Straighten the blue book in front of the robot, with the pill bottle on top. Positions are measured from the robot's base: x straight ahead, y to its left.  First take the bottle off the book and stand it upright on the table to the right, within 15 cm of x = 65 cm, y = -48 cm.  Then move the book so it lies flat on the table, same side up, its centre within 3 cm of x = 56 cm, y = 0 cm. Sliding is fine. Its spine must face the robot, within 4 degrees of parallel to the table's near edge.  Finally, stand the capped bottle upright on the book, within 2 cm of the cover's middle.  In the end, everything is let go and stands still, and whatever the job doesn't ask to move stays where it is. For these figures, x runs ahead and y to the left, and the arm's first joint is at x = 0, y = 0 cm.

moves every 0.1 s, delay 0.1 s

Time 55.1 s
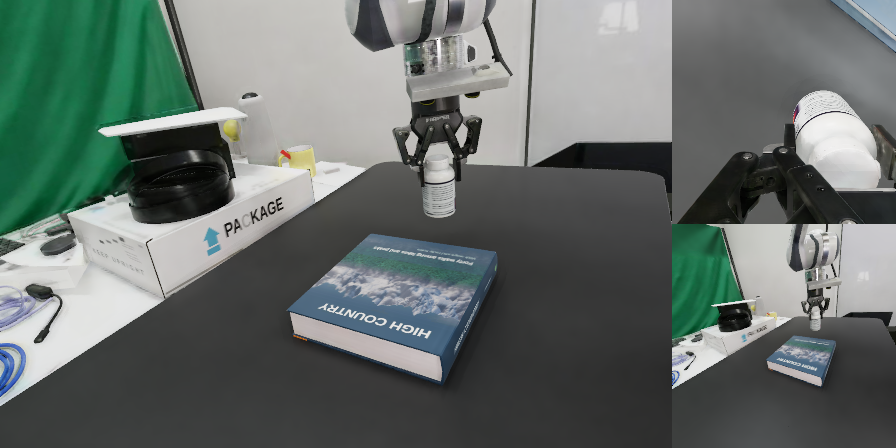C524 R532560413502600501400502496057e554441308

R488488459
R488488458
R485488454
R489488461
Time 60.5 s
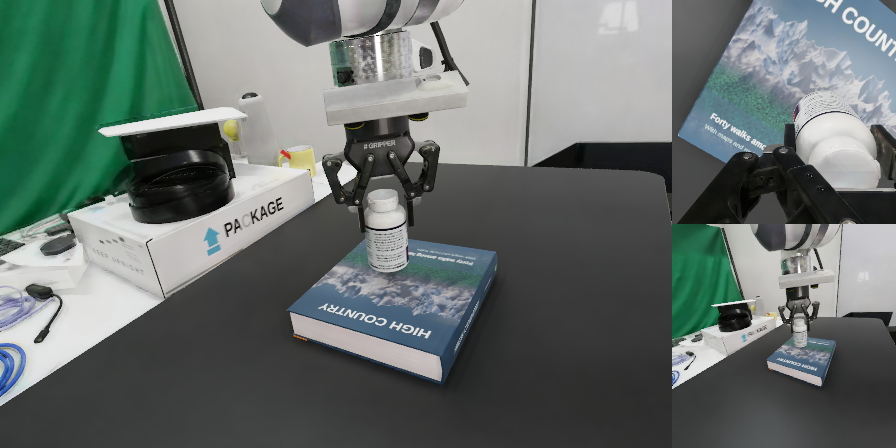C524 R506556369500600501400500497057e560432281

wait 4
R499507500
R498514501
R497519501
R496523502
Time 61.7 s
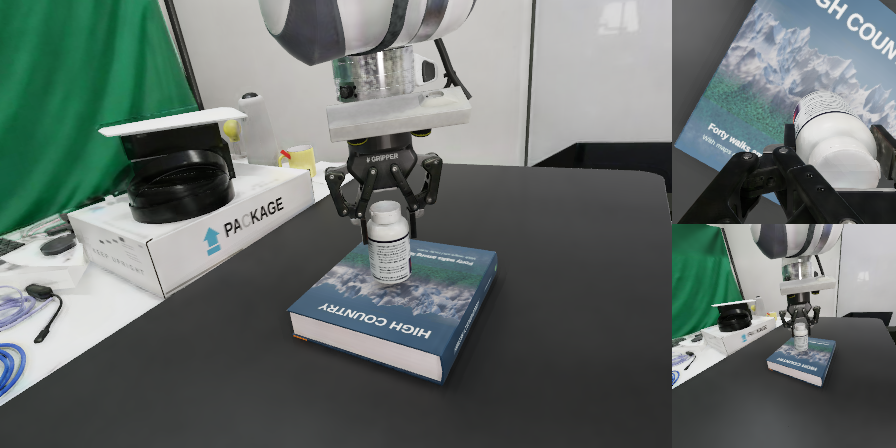C524 R506561368500600501400500497057e559433281

R494517507499499500533
R494514507499499500533
R493511507499499501533
R493511506499499501527
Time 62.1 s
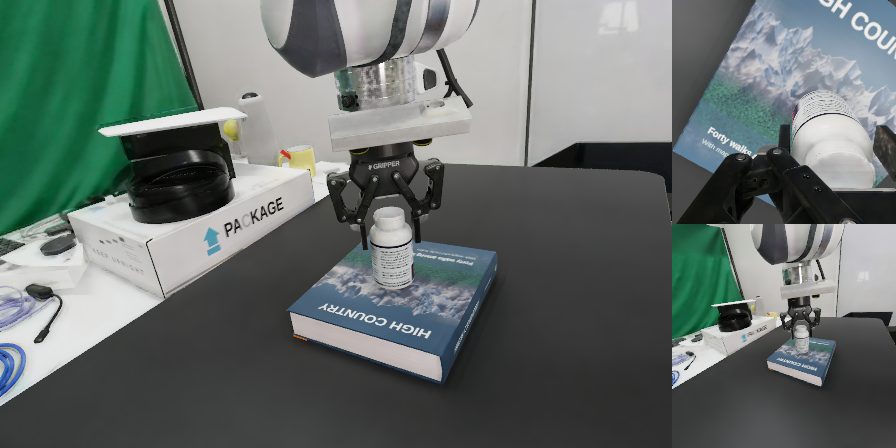C524 R507562368501600501400501498072e558434281

R494512506499499500517
R494512505499498500508
R494512505
R494512505
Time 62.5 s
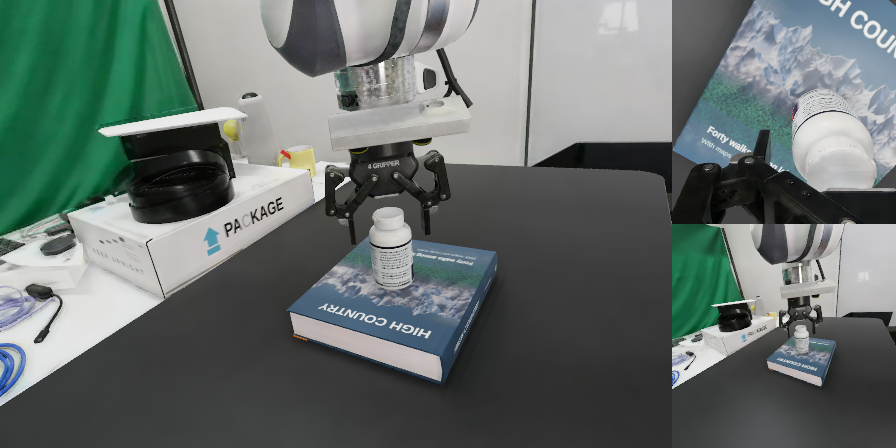C524 R507562368500600501400500498090e558434282

R494512505
R494512506
R495511506
R497508504
R498505502
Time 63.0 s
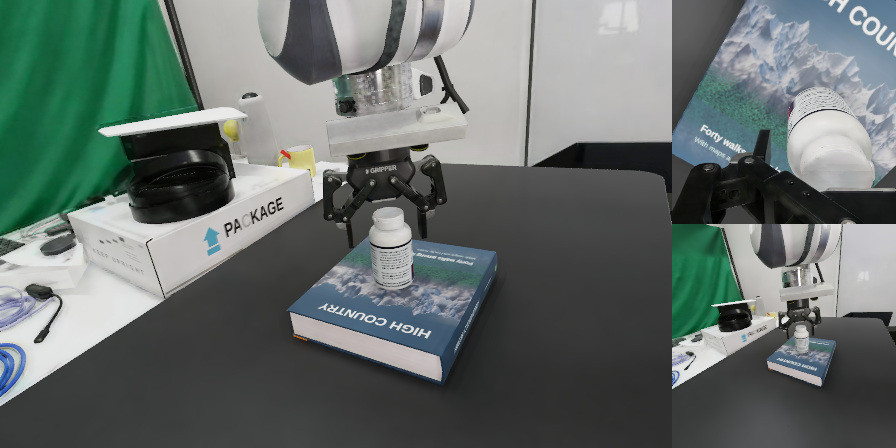C524 R506564370500600501400501497090e557435282

R498487500
R498470500
R499447499
R500429496
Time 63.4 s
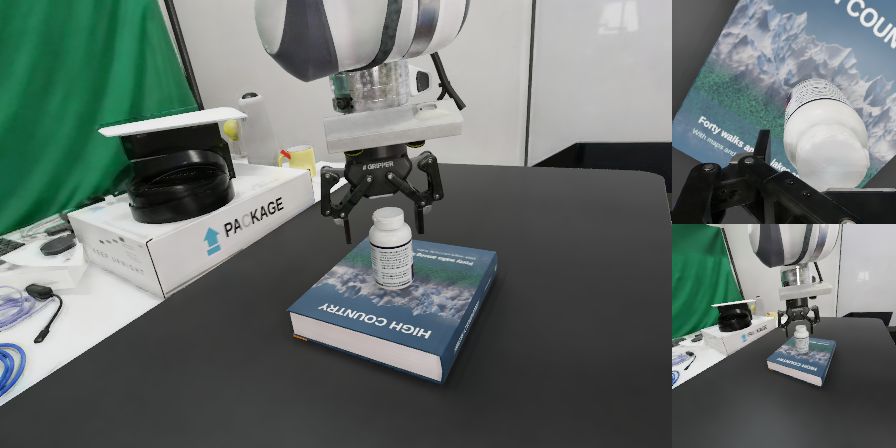C524 R505560372501600502400501495090e558434281

R501424491
R502427488497502501500
R503451487496502501500
R505473487496502500500
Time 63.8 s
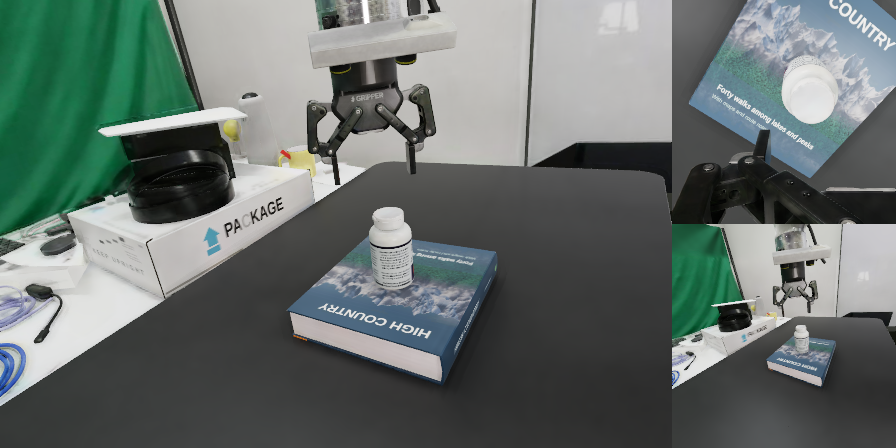C524 R503539373499600503400499495090e564427279

R506490488497502499500
R508498490498502498500
R507499491498501498500
R507499491
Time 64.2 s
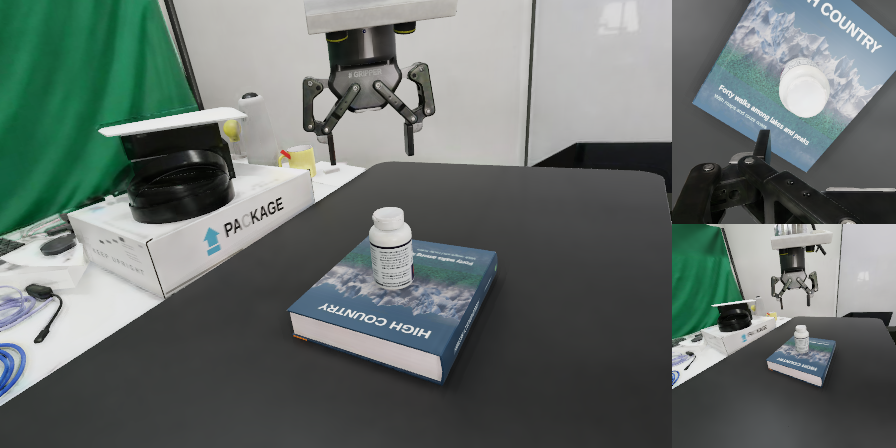C524 R504537372499600501400499495090e567424279

R506498492
R506498492
R506498492
R506498492
R506498492
R505497492
R503497494
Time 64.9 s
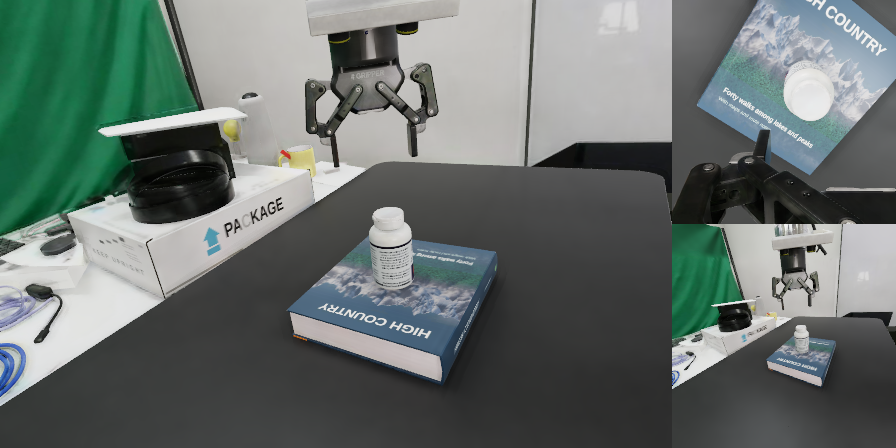C524 R505537371500600501400500495090e567424279

R501497495
R501498497
R501498498
R501498498
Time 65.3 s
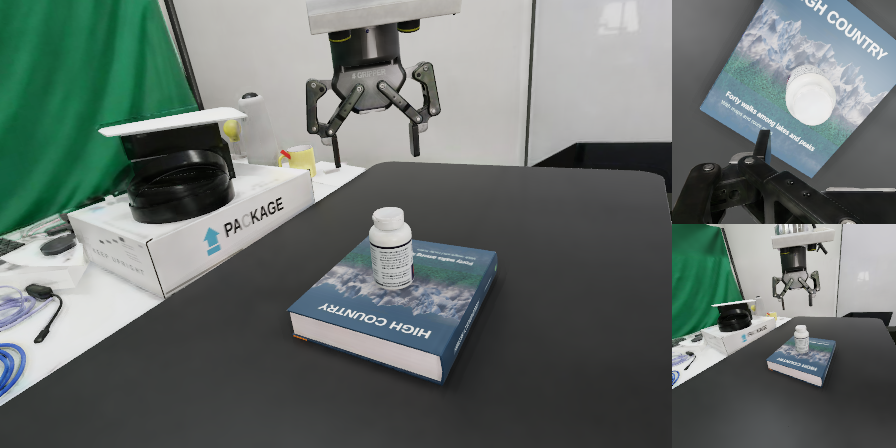C524 R505537370500600500400500496090e568424279

R500498498
R500497498
R500497498
R500497499
R500498499
R500498499
R500498498
R500498498
R500498499
R500498499
R500498499
R500498499
R500498499
R500498499
R500498499
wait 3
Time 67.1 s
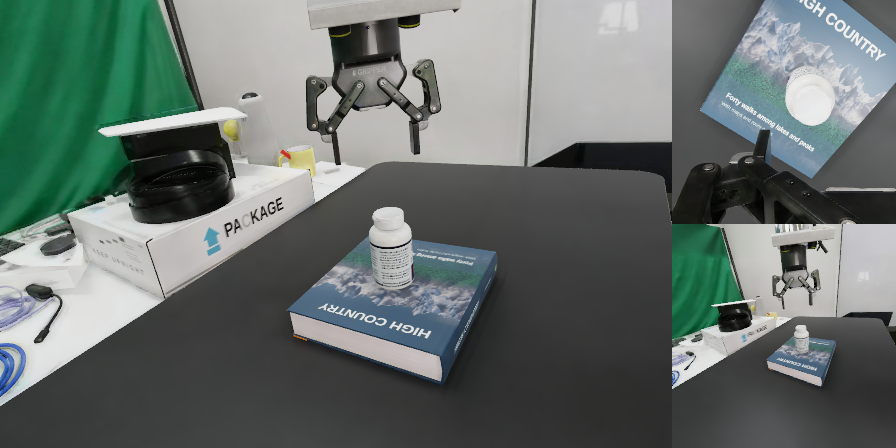C524 R505536370500600500400500496090e568423279

done
